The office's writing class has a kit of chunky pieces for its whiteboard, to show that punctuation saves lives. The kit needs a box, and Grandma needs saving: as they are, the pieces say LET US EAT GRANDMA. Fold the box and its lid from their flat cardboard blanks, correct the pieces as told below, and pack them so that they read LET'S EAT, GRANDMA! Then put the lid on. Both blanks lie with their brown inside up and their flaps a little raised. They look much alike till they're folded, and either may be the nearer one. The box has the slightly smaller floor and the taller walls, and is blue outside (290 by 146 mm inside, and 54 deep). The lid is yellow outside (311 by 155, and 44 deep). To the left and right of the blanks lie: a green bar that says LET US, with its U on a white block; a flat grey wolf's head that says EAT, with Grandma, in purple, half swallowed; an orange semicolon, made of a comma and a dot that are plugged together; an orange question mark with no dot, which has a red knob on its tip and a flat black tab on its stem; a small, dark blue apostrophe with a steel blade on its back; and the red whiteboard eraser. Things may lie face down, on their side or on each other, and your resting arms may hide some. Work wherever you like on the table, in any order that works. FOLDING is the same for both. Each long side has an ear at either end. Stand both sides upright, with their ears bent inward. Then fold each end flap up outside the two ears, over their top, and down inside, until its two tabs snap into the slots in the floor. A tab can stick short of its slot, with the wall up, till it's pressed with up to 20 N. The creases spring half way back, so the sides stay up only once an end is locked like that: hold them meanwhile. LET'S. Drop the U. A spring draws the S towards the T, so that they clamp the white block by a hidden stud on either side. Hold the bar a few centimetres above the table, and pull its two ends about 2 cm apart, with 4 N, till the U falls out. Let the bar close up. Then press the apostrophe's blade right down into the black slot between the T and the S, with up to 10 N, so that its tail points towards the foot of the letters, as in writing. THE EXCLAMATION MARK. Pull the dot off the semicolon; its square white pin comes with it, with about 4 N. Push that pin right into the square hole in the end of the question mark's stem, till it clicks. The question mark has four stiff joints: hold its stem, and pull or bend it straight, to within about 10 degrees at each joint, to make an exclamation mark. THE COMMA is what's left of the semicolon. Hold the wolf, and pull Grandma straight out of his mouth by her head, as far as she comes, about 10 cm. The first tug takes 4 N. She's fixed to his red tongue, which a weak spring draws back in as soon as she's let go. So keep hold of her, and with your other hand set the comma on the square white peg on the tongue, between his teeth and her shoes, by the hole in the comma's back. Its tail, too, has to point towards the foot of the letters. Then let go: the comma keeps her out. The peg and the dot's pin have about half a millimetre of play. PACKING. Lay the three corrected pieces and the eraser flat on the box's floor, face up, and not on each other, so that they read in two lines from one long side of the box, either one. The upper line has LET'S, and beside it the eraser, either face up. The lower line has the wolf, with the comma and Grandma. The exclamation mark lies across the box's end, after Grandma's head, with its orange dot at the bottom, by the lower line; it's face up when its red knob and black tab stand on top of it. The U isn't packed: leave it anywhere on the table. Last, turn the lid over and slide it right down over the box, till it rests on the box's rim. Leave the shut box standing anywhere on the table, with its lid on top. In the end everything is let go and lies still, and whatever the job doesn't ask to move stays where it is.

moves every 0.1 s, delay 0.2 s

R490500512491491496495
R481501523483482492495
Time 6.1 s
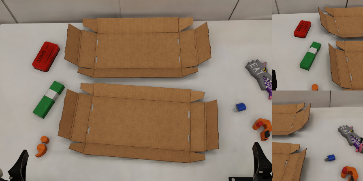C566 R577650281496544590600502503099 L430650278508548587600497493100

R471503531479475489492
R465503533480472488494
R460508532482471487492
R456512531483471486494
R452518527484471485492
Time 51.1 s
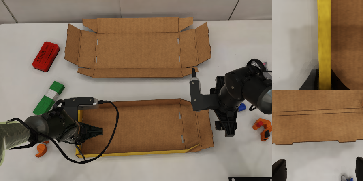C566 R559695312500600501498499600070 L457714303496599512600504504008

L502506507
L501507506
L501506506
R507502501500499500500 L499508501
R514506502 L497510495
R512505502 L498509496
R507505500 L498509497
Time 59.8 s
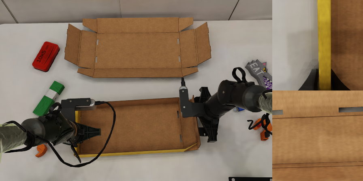C566 R548714312479598499497500600070 L455714303497599515600502505008

R476483503501499492500 L503508498
R473483501502499490500 L503508498
R474485501502500494500 L504508498
R472488500502500495500 L504508498
R470490501502499496500 L505508498
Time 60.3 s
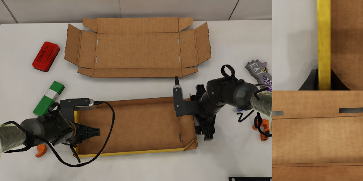C566 R547711312494600498497502600070 L454714303496599515600503506008

R468491502503499496500 L505508498
R466492504504498499500 L506508498
R466493505504498502500 L506507498
R479496505503499501500 L506507498
R488497504 L506508498
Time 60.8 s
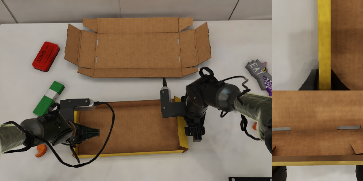C566 R538709311500600499497501600070 L454714303496599515600503505008

R491497505 L506508498
R492497505 L506508498
R492497504 L506507498
R492497505 L506507498
R492497505 L506508498
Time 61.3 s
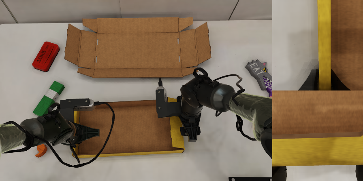C566 R538709311501600499498501600070 L454714303496599515600503505008

R492497505 L506508498
R492497505 L506508498
R492497505 L506507498
R492497504 L506507498
R492498504502499502500 L506508498
R493498504502499502500 L506508498
R493498504502499502500 L506508498
R493498504502499502500 L506507498
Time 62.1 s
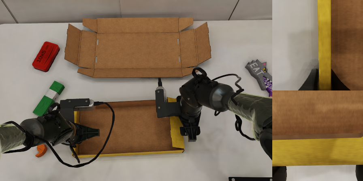C566 R538709311503600498498502600070 L454714303496599515600503505008

R493498504502499502500 L506507498
R493498504502499502500 L506508498
R493498504502499502500 L506508498
R493498504502499502500 L506508498
R493498504502499502500 L506508498
R493498504502499502500 L506507498
R496495505497498502500 L506507498
R500492505492498501500 L506508498
R503489506489497501500 L506508498
R506489505487497501500 L506508498
R503491503488503502500 L506507498
R501492501489509501500 L506507498
R500493499490513501500 L506508498
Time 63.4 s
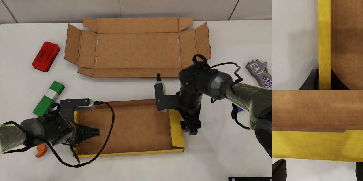C566 R538706313502599485496515599070 L454714303496599515600503505008

R499494498490516500500 L506508498
R497497498494521501500 L506507498
R495500500497525501500 L506507498
R493502501499528500500 L506507498
R492504501500530500500 L506508498
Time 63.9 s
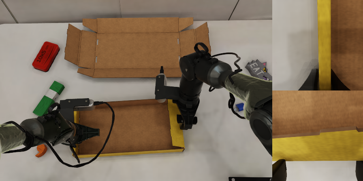C566 R535704313496597476519524595070 L454714303496599515600503505008

R495503501500522500500 L505508498
R498503500500513501500 L506508498
R500502499500506501500 L506507498
R501502499500504501500 L506507498
R501501499500503501500 L506508498
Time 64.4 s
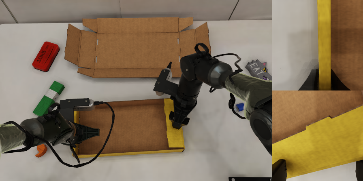C566 R533705314493597478538523590070 L454714303496599515600503505008

R501501499 L506508498
R501501499 L506507498
R502501499 L506507498
R502501499 L506508498
R501501499 L506508498
R502501499 L506507498
